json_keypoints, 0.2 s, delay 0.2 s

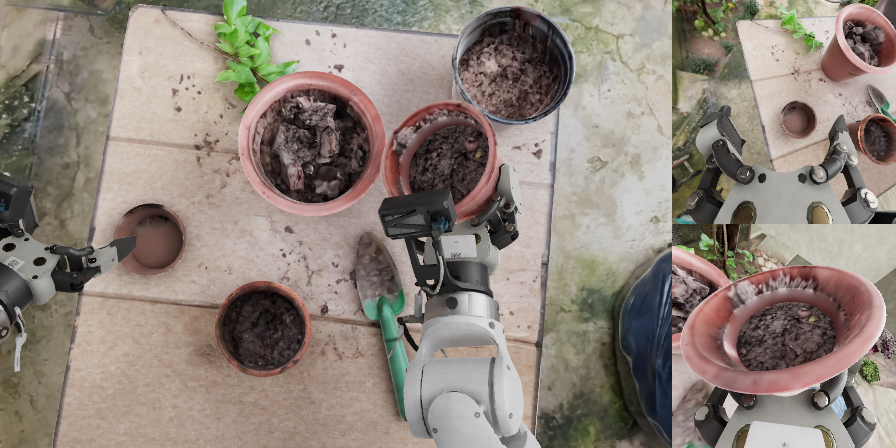R 474 -83 133, 96 8 -27, 20 -88 43, 109. L 372 321 118, 74 -33 -59, -25 -94 21, 120. Camera 294 41 891, 14 0 -99, 14 -99 1
{"right": {"points": [359.4, -92.5, 165.5, 461.8, -26.5, 104.7, 487.0, -139.8, 160.6]}, "left": {"points": [283.6, 360.4, 188.6, 354.5, 254.7, 132.7, 389.6, 387.1, 102.9]}}

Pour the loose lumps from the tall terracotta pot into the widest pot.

{"right": {"points": [324.7, -124.1, 126.9, 434.3, -65.7, 96.5, 448.2, -152.2, 109.4]}, "left": {"points": [283.4, 360.3, 188.5, 354.5, 254.7, 132.7, 389.6, 387.1, 102.9]}}
